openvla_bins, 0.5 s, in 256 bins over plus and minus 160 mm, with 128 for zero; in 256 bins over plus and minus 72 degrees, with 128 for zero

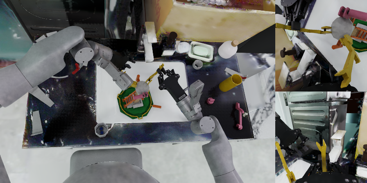R 90 -80 793, -57 -81 12, 80 -52 29, 8. L -31 -112 819, 56 8 82, -63 69 36, 21. Camera 881, 15 -30 -94

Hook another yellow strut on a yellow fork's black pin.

130 131 128 128 128 128 0 128 128 128 128 128 128 77
